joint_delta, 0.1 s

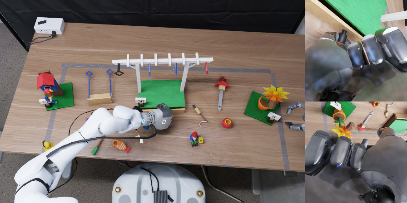R joints -122 -56 64 -113 12 13 32, 398 -424 279, 12 52 -85, -95 30 4, 31, tips -47 -145 235, -43 -182 235, -20 -146 137, 1 -146 132, 19 -154 122. L joints 31 41 49 -108 116 -43 4, 487 9 25, 64 5 -77, 7 -100 0, 17, tips -32 156 230, -32 183 232, -8 146 136, 12 148 131, 31 153 121. Camera 26 25 1133, 43 2 -90, 5 -100 0

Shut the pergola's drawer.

R500500500500500500500502t500500500i500500500 L492495502513505501508483t500500500i500500500m500500500r500500500
